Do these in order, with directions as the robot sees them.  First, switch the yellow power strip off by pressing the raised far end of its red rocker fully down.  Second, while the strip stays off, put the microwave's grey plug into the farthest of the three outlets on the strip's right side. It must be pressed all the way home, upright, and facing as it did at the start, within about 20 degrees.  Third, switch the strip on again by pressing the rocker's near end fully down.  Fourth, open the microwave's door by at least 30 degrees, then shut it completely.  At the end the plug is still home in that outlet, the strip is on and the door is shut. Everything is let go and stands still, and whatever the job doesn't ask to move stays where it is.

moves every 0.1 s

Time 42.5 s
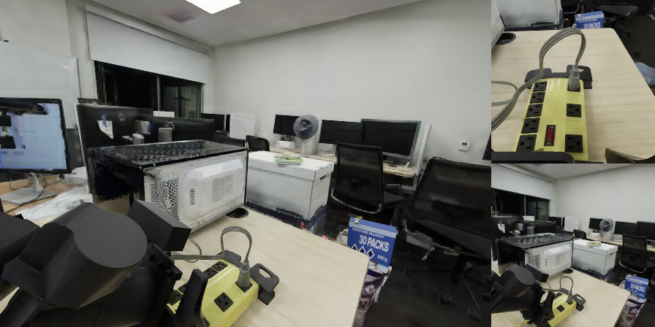C512 R484574313557547568576501435066

R491497490501501501460
R480488481501500500473
R468480471502500500494
R452465471502499501510
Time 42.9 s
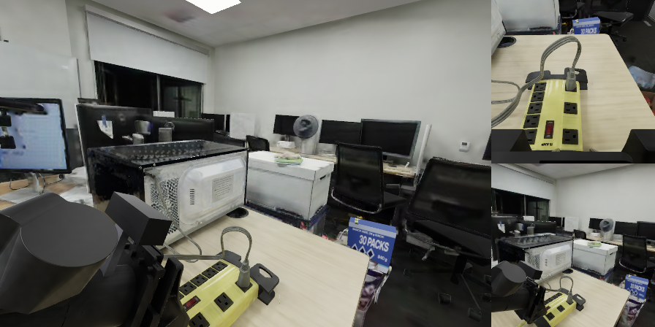C512 R481567307560544567575498434033

R441455479502499503500
R429456503502496506500
R421464522502495508500
R415485541502494511500
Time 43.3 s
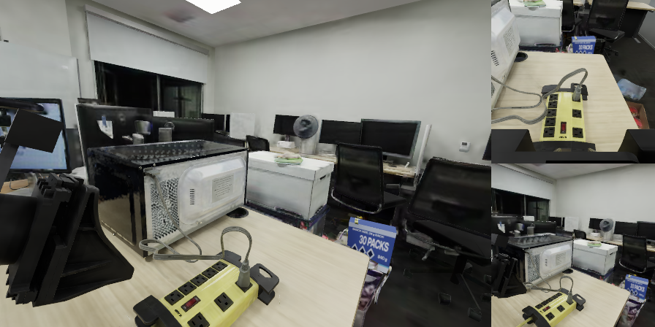C512 R465544306563537568576490435032

R413504554502494514500
R417517559502497516500
R424522557502500516500
R430522553501503514500
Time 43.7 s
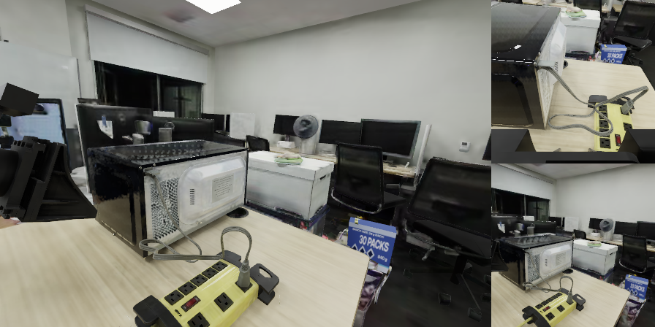C512 R438540328552537577584493446032

R435522551500505512500
R439520550500506510500
R444519548501508508500
R448518547502509506500
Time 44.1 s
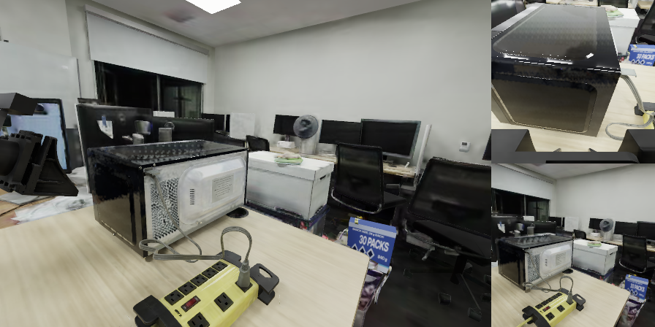C512 R416542347544538581589496454032

R451517546502511504500
R453516547504511502500
R455516548505512501500
R457521549505512501500
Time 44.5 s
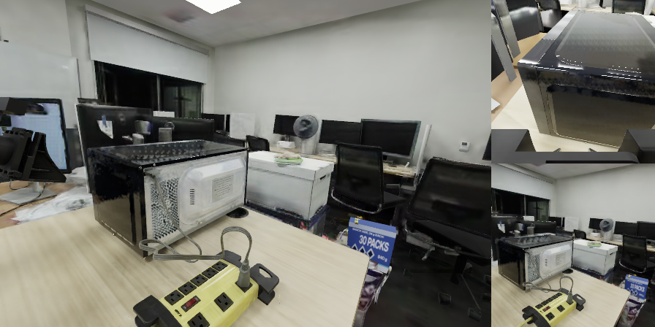C512 R391543369540535585591498459032

R456521549506513500500
R458516554509514498500
R459507560513514496500
R469499568517519495500
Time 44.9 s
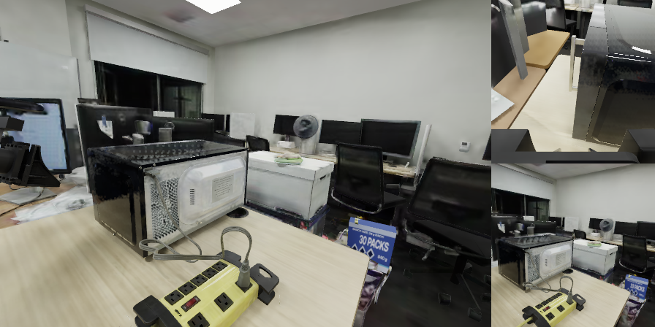C512 R374552384542534584590494458032

R477494572521523494500
R495494568521527494500
R510496560519529494500
R526496546515529496500
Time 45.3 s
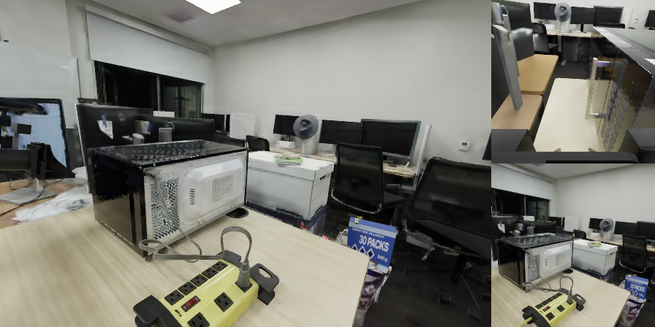C512 R366553410560515578580495440032

R535496537511527496500
R539499527506524497500
R542505522502522497500
R536512515499519497500
